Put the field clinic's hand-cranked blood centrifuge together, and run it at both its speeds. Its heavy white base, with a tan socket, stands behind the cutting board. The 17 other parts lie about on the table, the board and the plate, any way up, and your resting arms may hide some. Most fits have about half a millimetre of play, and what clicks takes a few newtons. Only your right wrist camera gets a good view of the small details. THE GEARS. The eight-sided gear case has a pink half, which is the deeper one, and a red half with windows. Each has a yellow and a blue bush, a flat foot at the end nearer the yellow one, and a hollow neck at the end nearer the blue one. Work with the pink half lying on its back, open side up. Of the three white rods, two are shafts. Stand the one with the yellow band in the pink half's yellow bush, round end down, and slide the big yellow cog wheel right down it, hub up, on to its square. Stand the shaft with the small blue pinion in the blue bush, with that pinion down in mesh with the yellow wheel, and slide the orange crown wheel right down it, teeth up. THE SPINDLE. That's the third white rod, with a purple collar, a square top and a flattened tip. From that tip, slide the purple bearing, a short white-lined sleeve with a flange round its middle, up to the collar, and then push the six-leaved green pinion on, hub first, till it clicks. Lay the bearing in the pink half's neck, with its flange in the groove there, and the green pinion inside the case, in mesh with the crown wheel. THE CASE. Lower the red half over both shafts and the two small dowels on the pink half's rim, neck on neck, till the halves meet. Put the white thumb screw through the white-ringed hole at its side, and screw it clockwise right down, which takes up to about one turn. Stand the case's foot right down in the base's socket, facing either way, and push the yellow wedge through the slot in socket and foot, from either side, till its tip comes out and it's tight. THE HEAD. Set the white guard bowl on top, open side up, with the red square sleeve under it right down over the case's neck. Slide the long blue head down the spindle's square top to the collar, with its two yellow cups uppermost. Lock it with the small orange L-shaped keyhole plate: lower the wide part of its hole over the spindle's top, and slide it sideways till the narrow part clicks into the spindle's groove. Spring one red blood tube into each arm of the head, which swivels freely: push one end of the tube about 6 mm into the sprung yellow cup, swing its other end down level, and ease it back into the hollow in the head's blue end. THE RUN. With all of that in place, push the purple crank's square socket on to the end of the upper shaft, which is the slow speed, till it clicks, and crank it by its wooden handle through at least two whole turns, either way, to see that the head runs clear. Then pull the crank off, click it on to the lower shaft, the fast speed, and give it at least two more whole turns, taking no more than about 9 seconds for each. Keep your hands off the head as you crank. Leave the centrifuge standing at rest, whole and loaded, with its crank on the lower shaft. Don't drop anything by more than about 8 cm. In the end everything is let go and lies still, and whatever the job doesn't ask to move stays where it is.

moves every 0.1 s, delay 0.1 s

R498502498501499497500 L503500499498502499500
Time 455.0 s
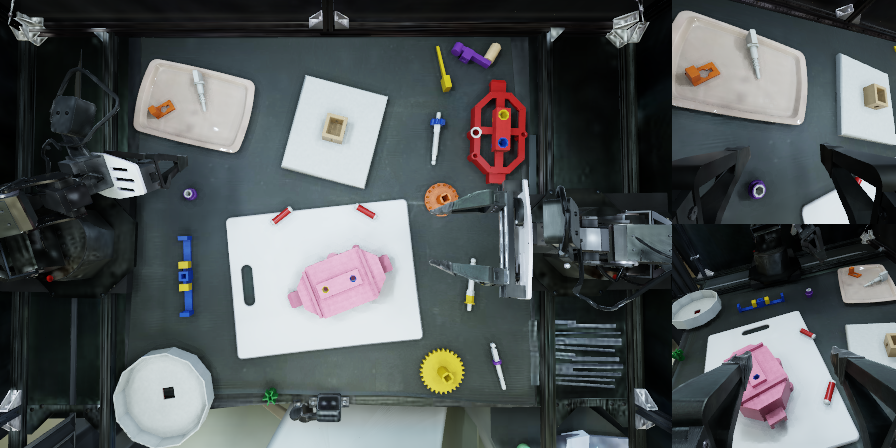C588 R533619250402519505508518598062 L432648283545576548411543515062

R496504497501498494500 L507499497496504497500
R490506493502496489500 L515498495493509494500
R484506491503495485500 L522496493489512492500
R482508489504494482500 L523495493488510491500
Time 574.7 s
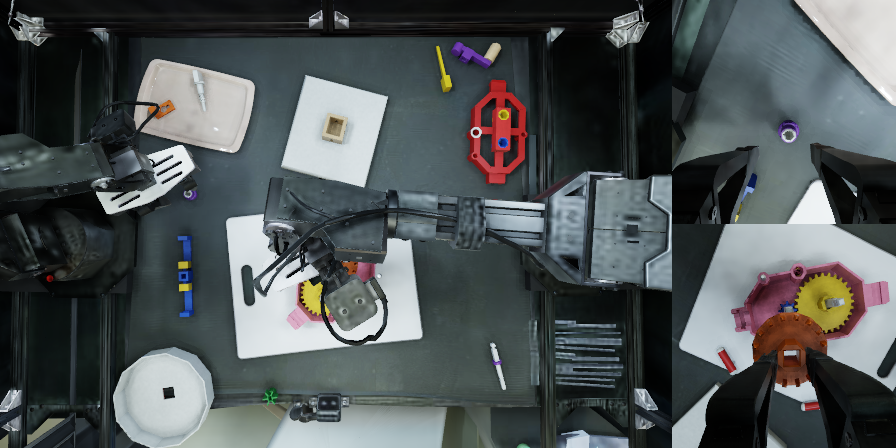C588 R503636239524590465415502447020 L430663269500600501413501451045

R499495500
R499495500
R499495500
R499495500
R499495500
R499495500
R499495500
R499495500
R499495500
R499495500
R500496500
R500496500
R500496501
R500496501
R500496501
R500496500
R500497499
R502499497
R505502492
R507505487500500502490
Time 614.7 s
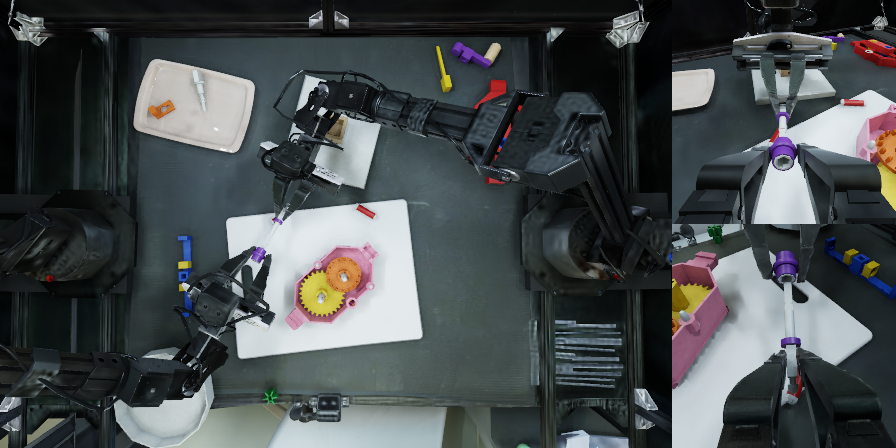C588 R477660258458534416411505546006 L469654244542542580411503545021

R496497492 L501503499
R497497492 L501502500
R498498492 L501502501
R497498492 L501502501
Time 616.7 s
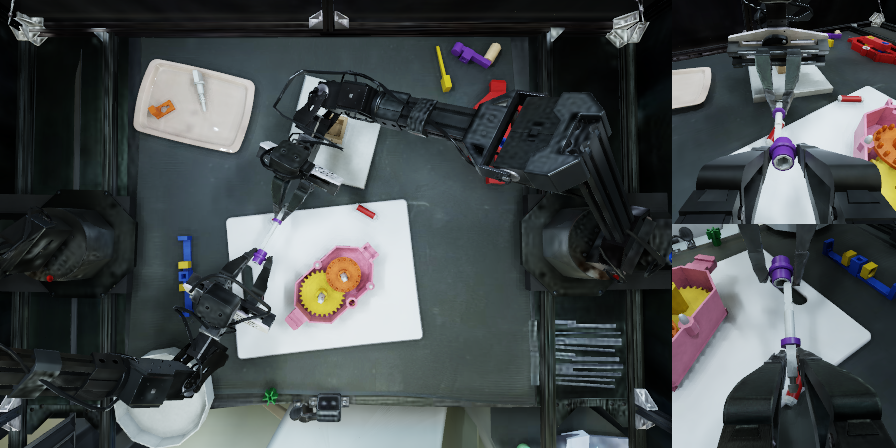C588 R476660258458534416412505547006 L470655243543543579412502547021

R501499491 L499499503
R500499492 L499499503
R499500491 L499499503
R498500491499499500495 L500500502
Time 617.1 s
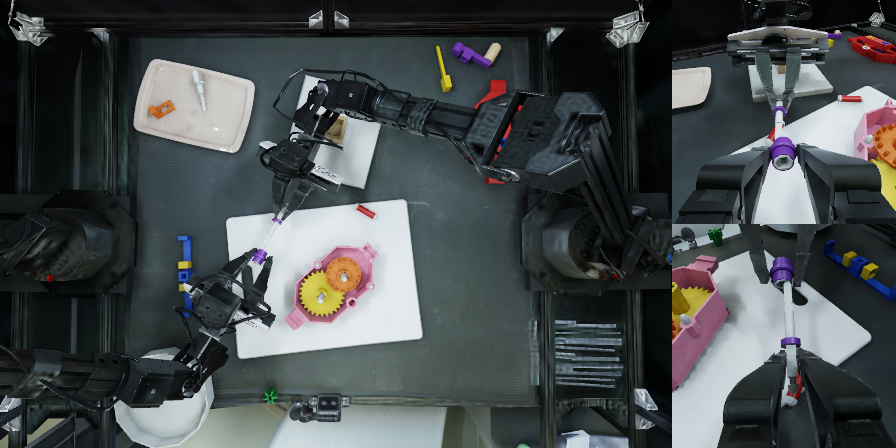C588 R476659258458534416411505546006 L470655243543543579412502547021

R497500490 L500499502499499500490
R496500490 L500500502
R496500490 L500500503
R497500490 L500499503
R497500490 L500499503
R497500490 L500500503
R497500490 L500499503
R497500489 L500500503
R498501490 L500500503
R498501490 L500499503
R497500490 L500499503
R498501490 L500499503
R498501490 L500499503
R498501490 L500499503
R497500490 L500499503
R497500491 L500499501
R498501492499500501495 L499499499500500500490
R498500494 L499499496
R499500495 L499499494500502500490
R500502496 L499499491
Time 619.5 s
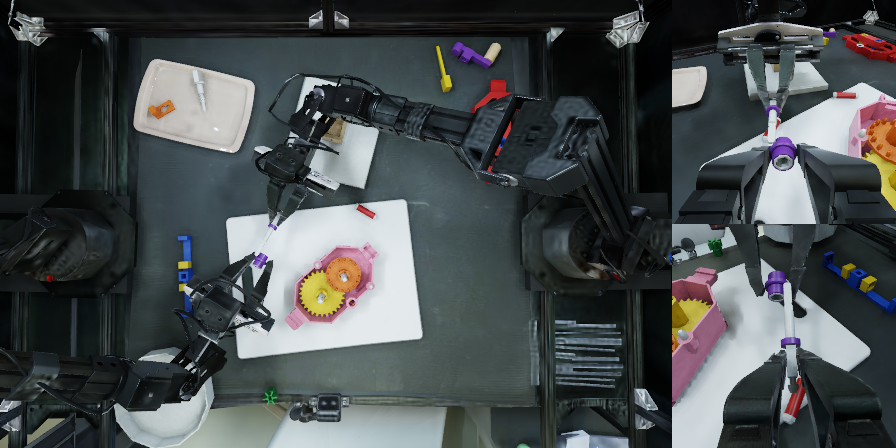C588 R475658255458531415411505546006 L470656241545543578413502549021

R504506508 L498499493
R504506508 L498499494
R504507508 L498499494
R505507509 L498499494
R505506509 L498499494
R504506509 L498499495
R505507510 L499499497
R505507511 L499499498
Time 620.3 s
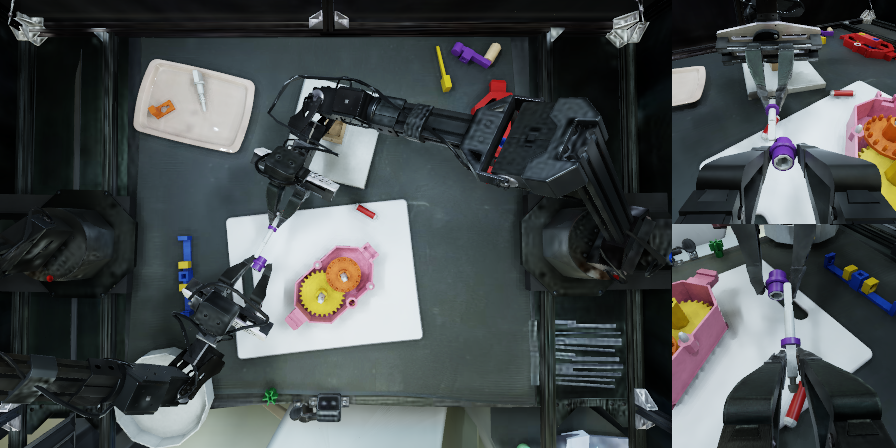C588 R474658254458531415411505546006 L469656240546543578414502550021

R505507511
R505507511
R505507511
R504506509
R504505508
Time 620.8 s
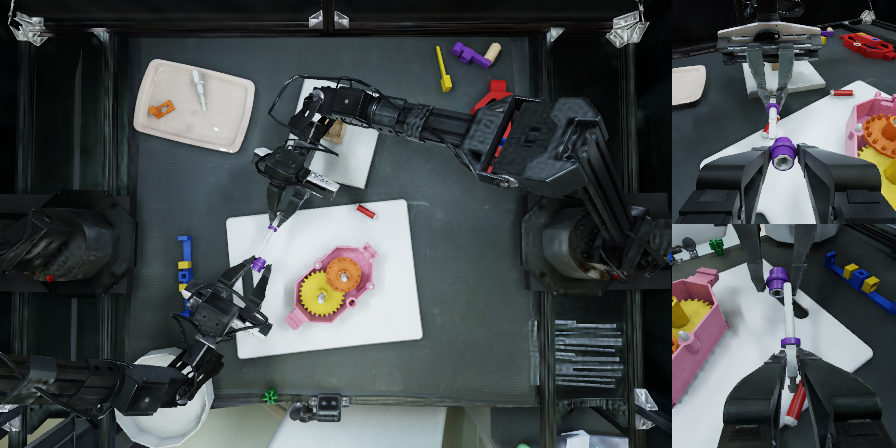C588 R475658255458532415411505546006 L469655240546543578413502550021

R503504507
R502503505
R502502504
R502502504
R502503504
R501502505
R501502505
R501502505
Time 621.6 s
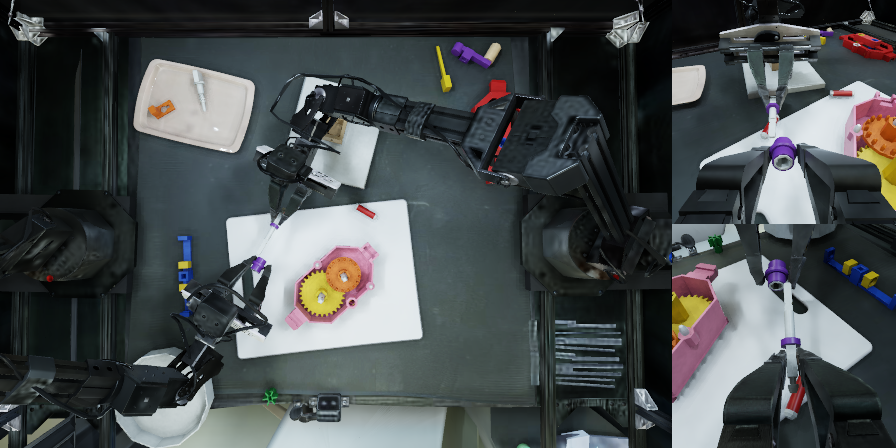C588 R475659256458532415411505546006 L469655240546543578413502550021

R501502504
R501502503
R501502503
R501501502
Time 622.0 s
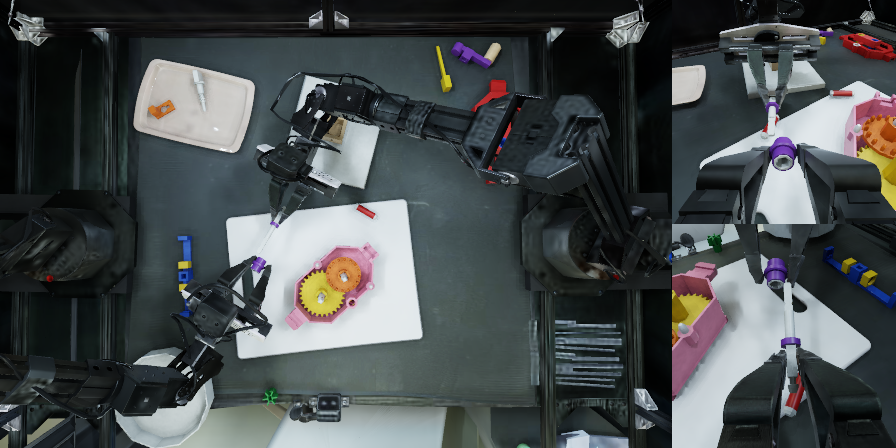C588 R475659256458533416412505546006 L469655240546543578413502550021

R501502502
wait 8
L499499503501499500490
L497498505502498501490
L498497505
L497497505503498500490
L496496507503497500490
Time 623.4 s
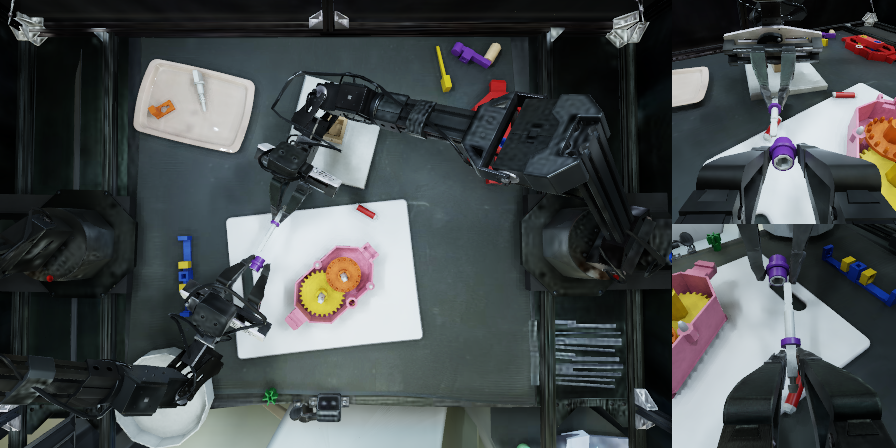C588 R475659257457533416412505546006 L469655240545542579413502549021

L497497506503497501490
L498499504
L499499503
L500500502
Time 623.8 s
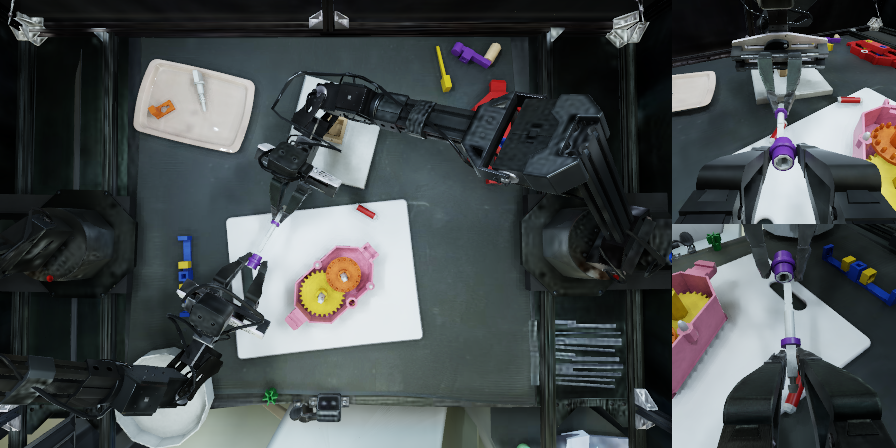C588 R475659257457533416412505546006 L468654241543541580412501547021

L500501502
L500500502
hold
L500500502
L500500502
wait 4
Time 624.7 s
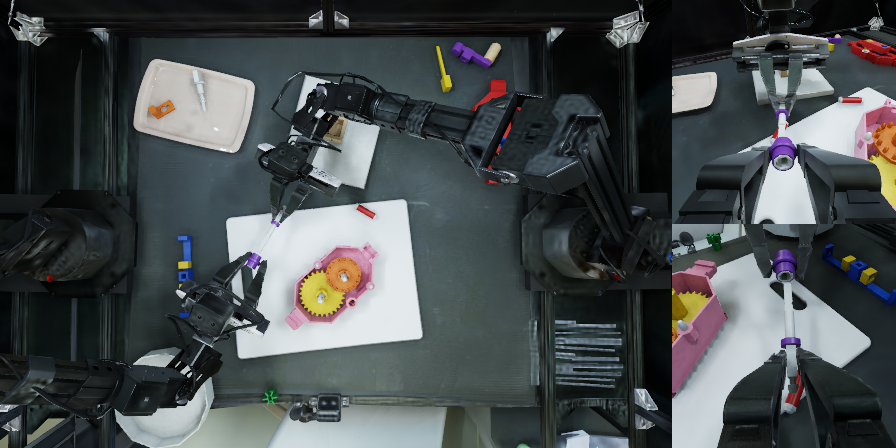C588 R475659257457533416412505546006 L467654242543540581412500547021

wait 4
L502501500
L502502501499500500490
L502502502
L502501504499499500490
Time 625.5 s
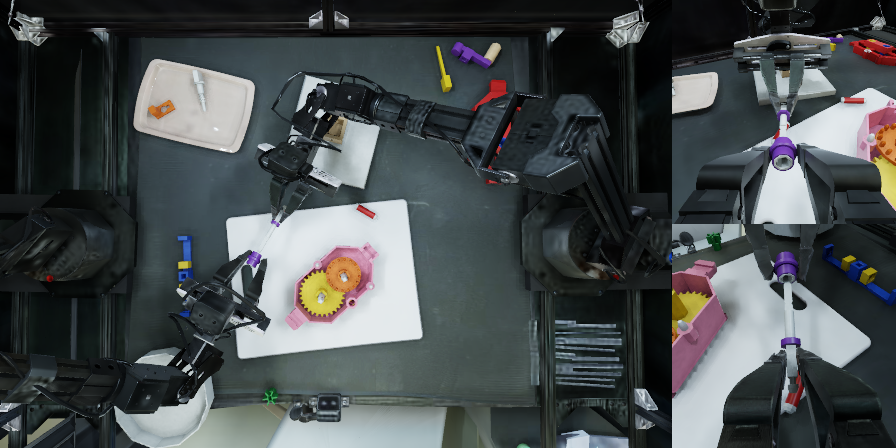C588 R475659257457533416412505546006 L468654242542541581411500546021

L501501505
L501500505500499501490
L502501505
L502501505
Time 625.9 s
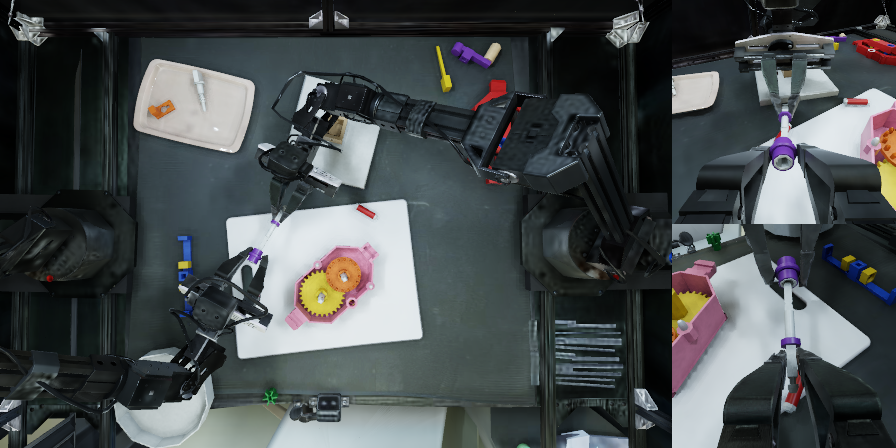C588 R476659257457533416412505547006 L468654244541541581411499545021

L503502506499499500490
R500500498 L503502506
R500500498 L503502505
L501501502
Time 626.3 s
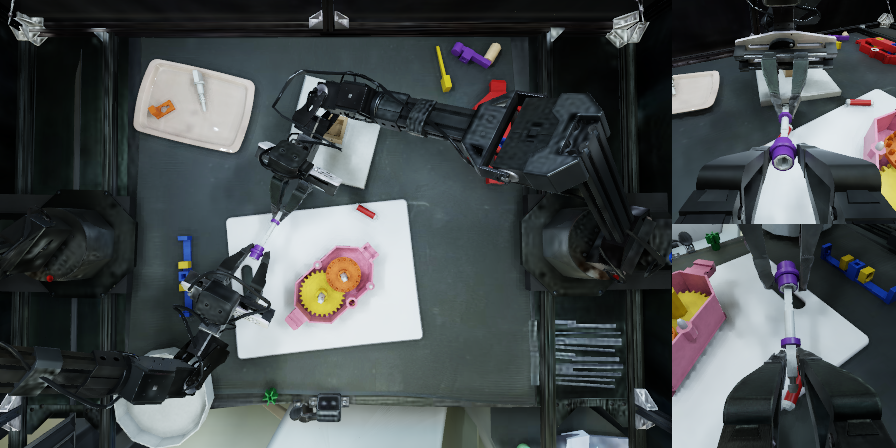C588 R476659257457533416412505547006 L468655245540542581410500544021

hold
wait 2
L502501502500501501490
L503501504499502500490
L505502506498504499490
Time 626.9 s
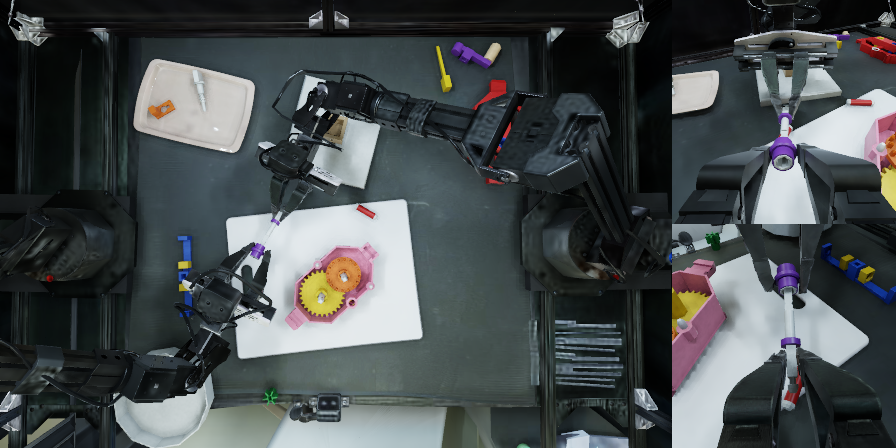C588 R476659257457533416412505547006 L469655246540543581410499544021

L506502509497505499490
L506502511497505499490
L507502511497504498490
L505500508498502498490
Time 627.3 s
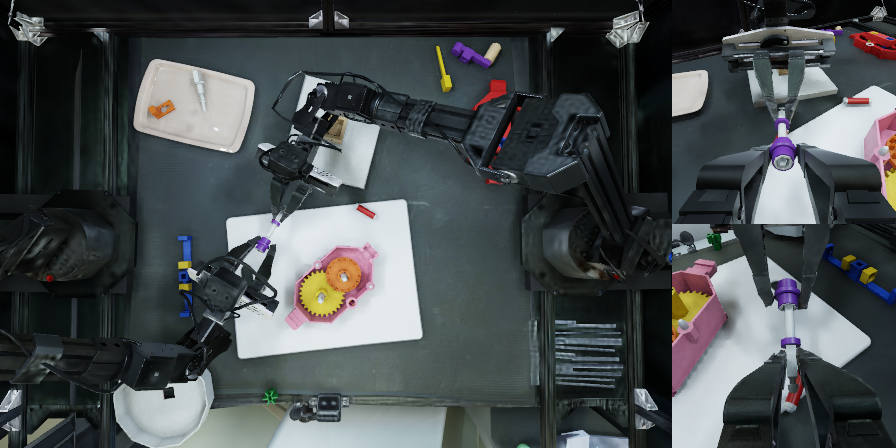C588 R476659257458533416412505546006 L471657249544545578413500549021

L504500509
R499498497 L505501509
R498498496 L506501510
R498498496 L505501509
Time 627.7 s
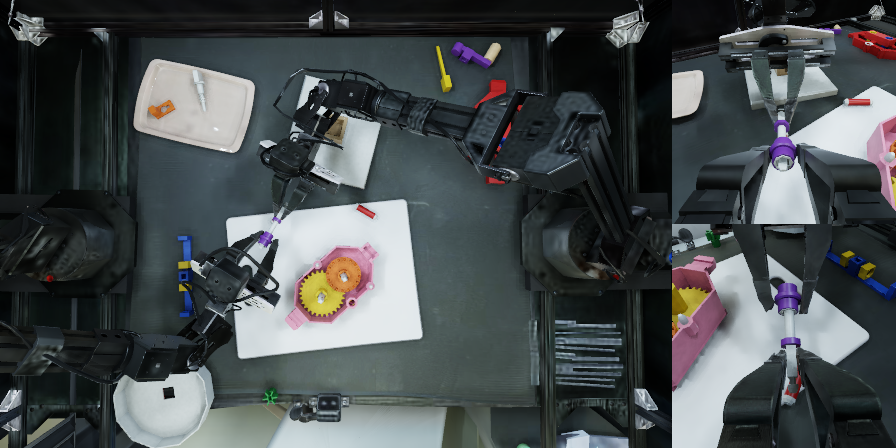C588 R476660258457533416412505547006 L472657251545545577414501550021

R497498495 L505501510
R496497494 L506502512
R496497492 L506502512
R495496492 L505501510
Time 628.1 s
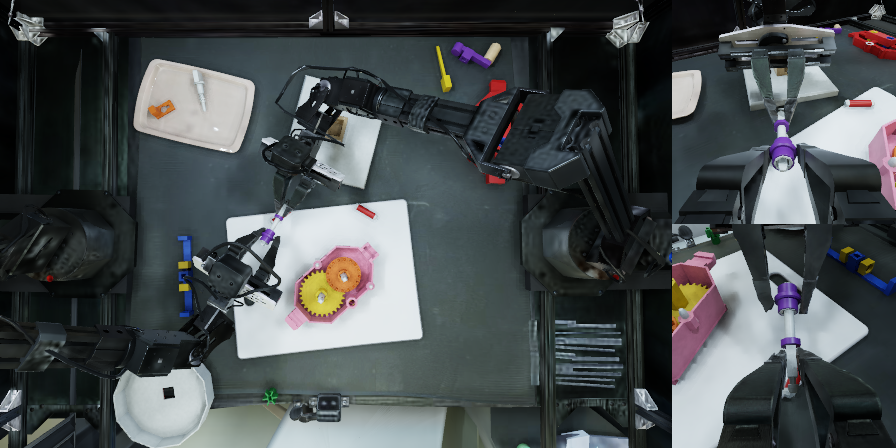C588 R477660260457534416412506547006 L473658252545546577414501550021

R495495489 L504500508
R494494489 L504500507
R494495488 L504500507
R495495488 L504500507
R494494489 L504500506
R494495488 L504500506
R494494488 L504499506
R494494489 L504499507
R494494488 L504499507
R494494489 L504499507
R494494488 L503499507
R494494488 L504499507
R494494488 L503499506
R494494488 L502499506
R494494488 L500498505
R494494488 L498497503
R494494488 L496498503
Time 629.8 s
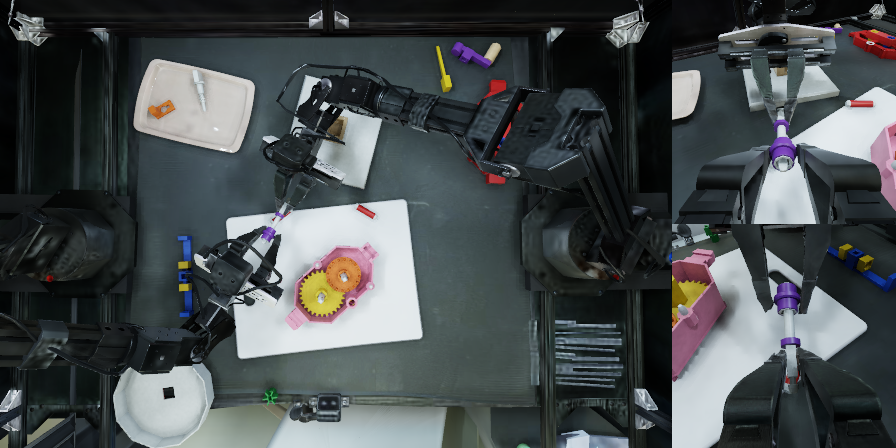C588 R477661260457534417412506548006 L473658253545545577414501550021

R495494487 L495497501
R495494487 L496496500
R496496489 L497497500
R500499496 L496498500
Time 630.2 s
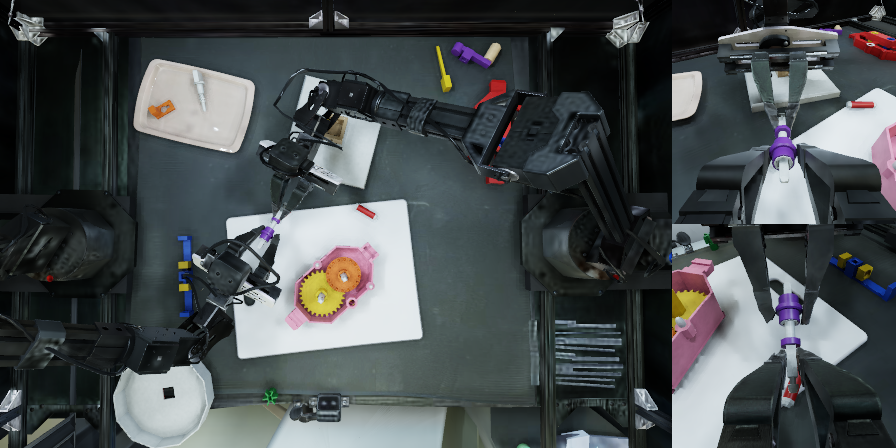C588 R475659257456532416412506548006 L472658253546545577414501551021

R502499502 L496498501
R502501501 L496498501
R502501501 L497498501
R502501501 L498499502
R502500502 L499499502
R502501501 L500500504
R502500502 L502500505
R502499502 L502500506
R502500502 L502501505
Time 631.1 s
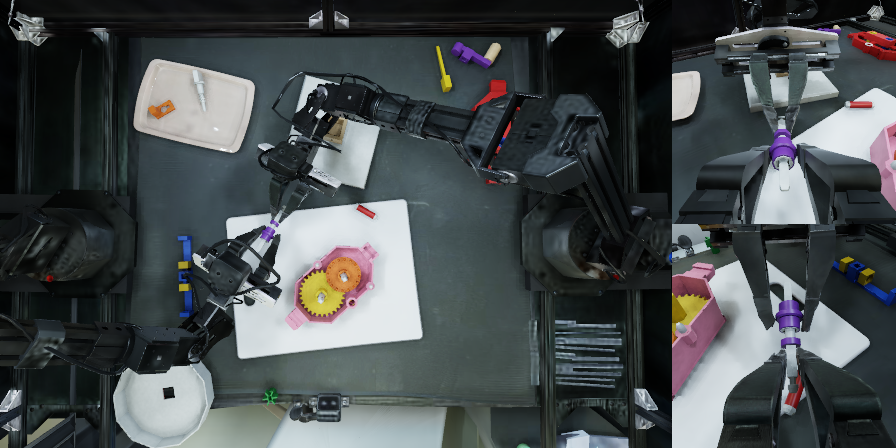C588 R475659257457532416412506547006 L473658253546545576414502551021

R502500502 L501500504
R502500502 L501499503
R502500502 L500500503
R501500502 L500500503
R501500502 L500499503
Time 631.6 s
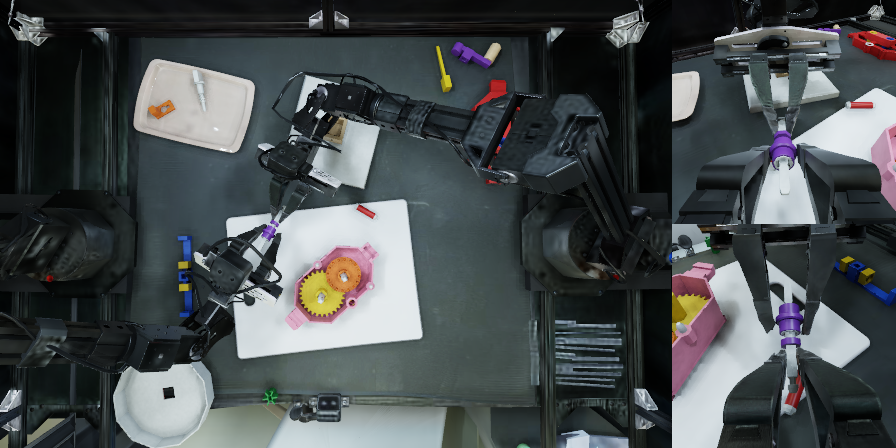C588 R475659257457532416412506547006 L473658253546545576414502551021

R501499502 L500499503
R501499502 L500499502
L500499503
R501499502 L500499502
R501499502 L500499502
L500499503
L500499503
L499499503
L499499503
L500500504
L501500505
L501501505
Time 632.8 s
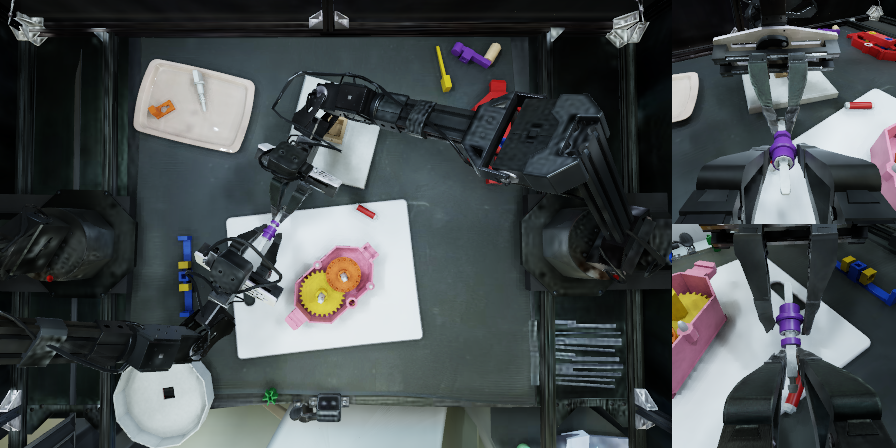C588 R475659257457532416412505547006 L473658254547545576414502551021

L502501506
L502500505500498499519
L501500504500498499519
L501500503500499499516
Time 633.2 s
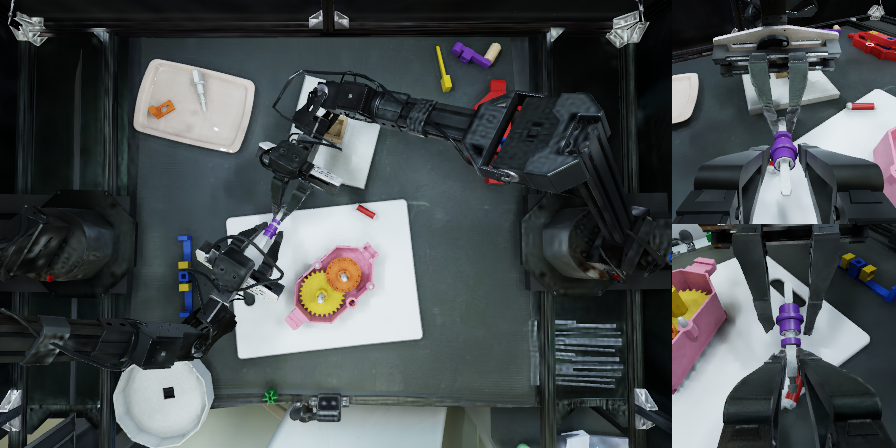C588 R476659257458533416411505546006 L474658255546545577414501551037

hold
R499499502
R498499503
R499499503
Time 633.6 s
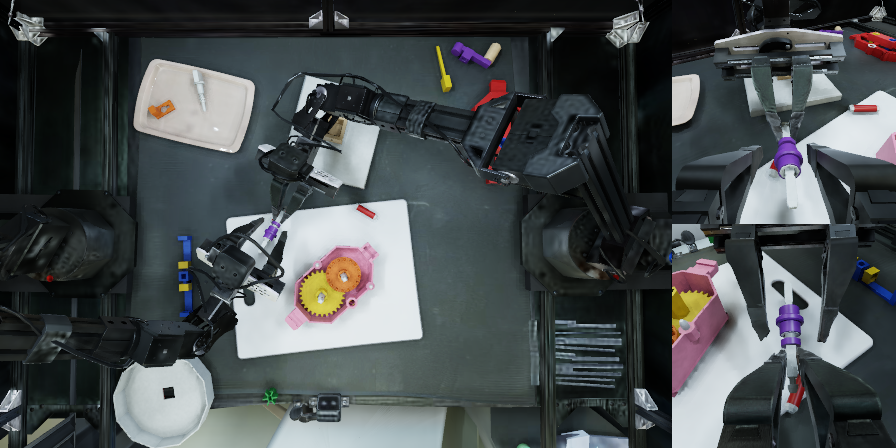C588 R476659256458533415411505546006 L474658255546544577414501551039

R499500502 L497498494
L494496489
L490489478499500500500
R499500503 L487483468498502501500
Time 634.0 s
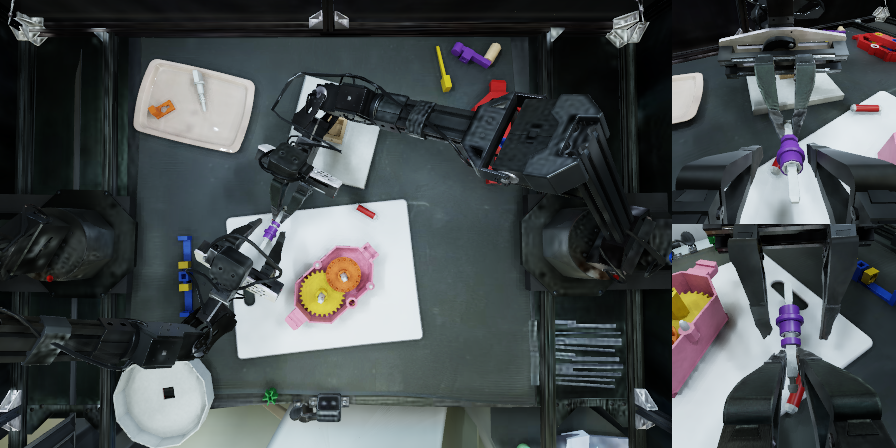C588 R476659256458533415411505546006 L472658254545545578413501549039

R499500503 L488473464496505504500
R500501502 L490466466494508506500
R500501502 L494462467492510510500
R500501502 L496460466490512512500
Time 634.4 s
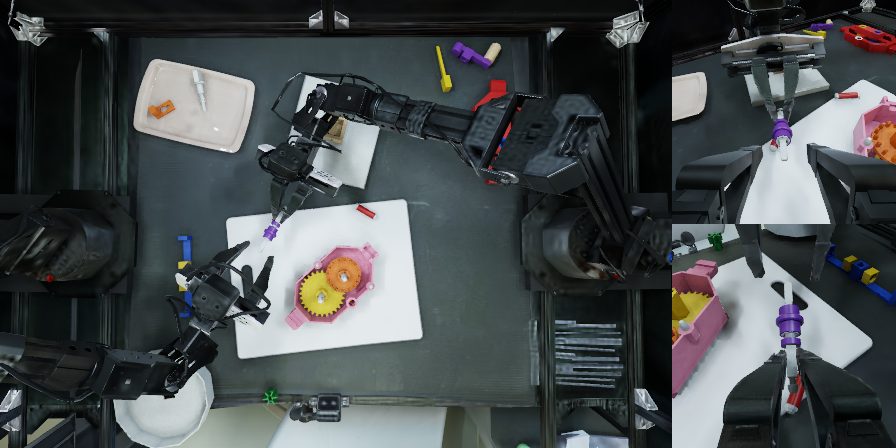C588 R476659256458533415411505546006 L468648243546552572417496556039

R500501502 L497463459489513513505
R500501502 L496465454488513513505
R500501502 L496472452489512513500
R500500501 L496477453489511511500
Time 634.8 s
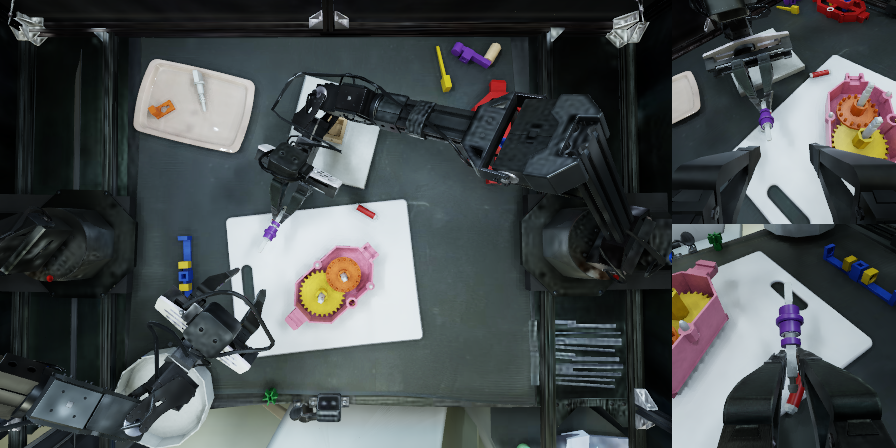C588 R476659256458533415411505546006 L468638231545567560426490567043

L497482460491509509500
L497486459491510509500
L497489456491511510500
L497492456492510509500
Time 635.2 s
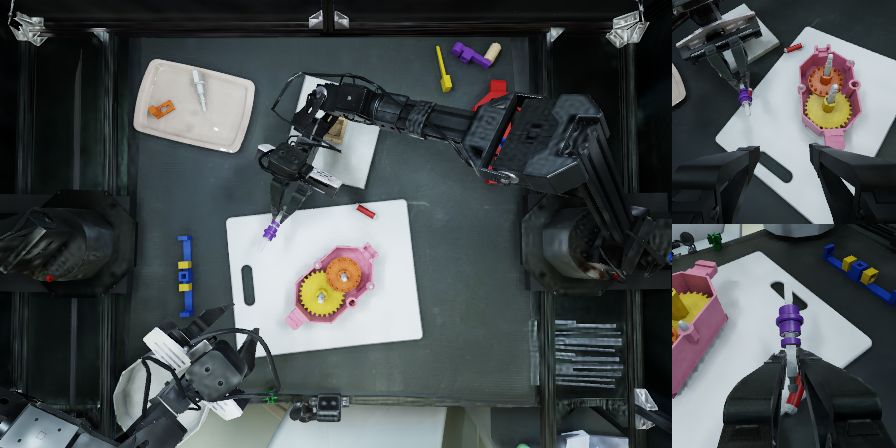C588 R476659256458533415412505546006 L467633218541578547436488576043

L496496455492510509505
L496499453492510510505
L497500455492510510500
L496504455492511510500
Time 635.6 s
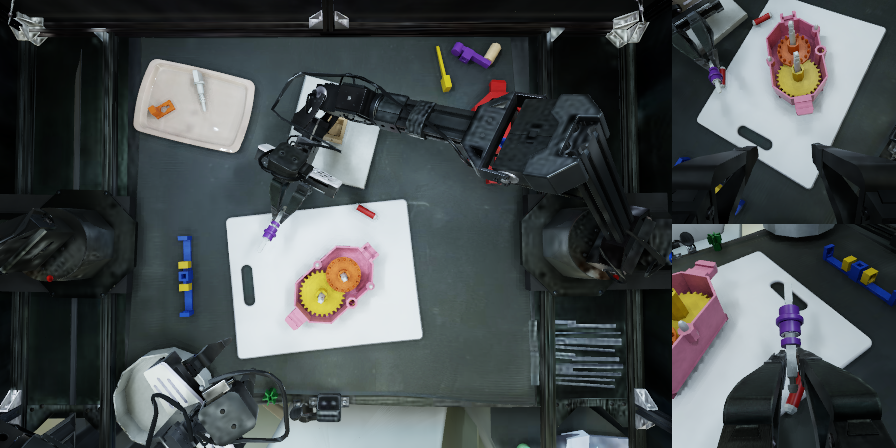C588 R476659256458533416412505546006 L466633205535587536445487583047

L496507454491511510500
L496507457492510509500
L496511458492511509500
L496514457491511510500
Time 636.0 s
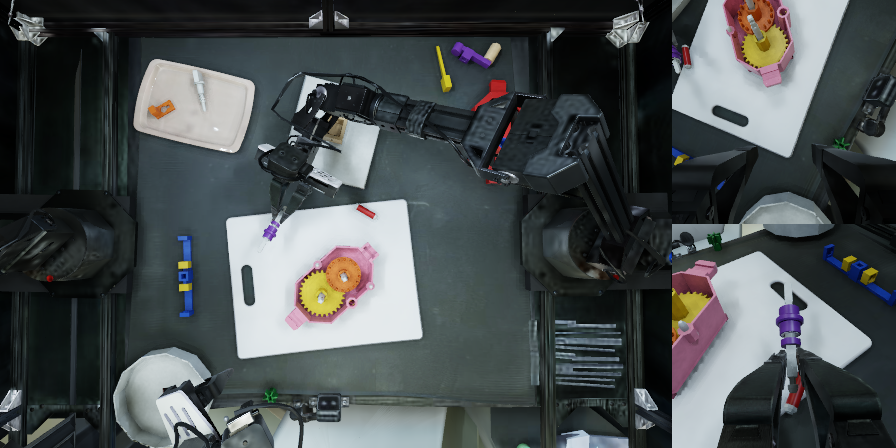C588 R476659256458533416412505546006 L465636192526593525456488589047

L497513461491510509500
L497517463491510509500
L497521463490511510500
L497518469491510509500
